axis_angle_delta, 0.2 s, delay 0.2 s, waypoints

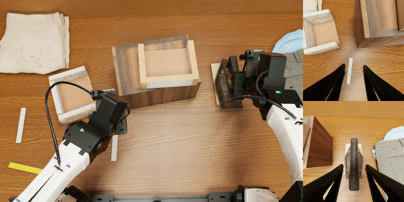R 377 -265 167, 63 1 -78, 3 -100 1, 54. L 260 144 143, 50 -3 -86, 5 -100 6, 43. Camera 27 23 907, 35 0 -94, -2 -100 -1

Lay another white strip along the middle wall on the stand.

right position: -0.1 0.0 0.0; rotation: 0.32 0.94 0.13 0.4; gripper: 5.4
left position: -5.5 1.1 -8.0; rotation: 0.51 -0.49 -0.70 4.0; gripper: 3.7
